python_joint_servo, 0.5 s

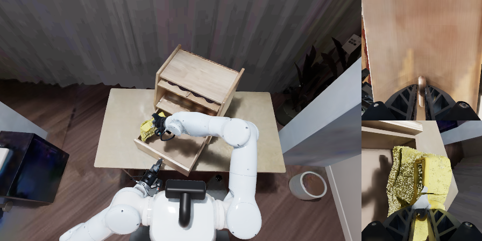R joints -158 87 138 -88 37 4 13, 469 179 204, 29 59 -75, 42 63 65, 11. L joints 132 -41 -64 -113 65 13 31, 281 139 89, 88 -46 -11, -10 5 -99, 10. Camera -24 10 1246, 45 2 -89, 5 -100 0
right.servo_j([-2.753, 1.515, 2.405, -1.533, 0.643, 0.065, 0.219])
right.gripper.move(0.011)
left.servo_j([2.309, -0.716, -1.123, -1.974, 1.136, 0.222, 0.541])
left.gripper.move(0.010)

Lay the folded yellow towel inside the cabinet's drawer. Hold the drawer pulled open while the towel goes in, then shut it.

right.servo_j([-2.801, 1.455, 2.290, -1.672, 0.586, 0.107, 0.157])
right.gripper.move(0.000)
left.gripper.move(0.000)
